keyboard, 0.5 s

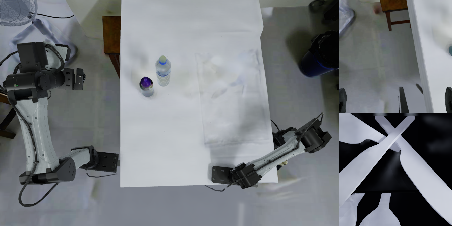R 581 1357 130, 3 100 0, 35 -1 -94, 82. L -325 762 307, 5 88 47, 99 0 -11, 98. Camera 1081, 2 97 23, 100 -2 0

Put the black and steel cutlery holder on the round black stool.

R> f32 x41
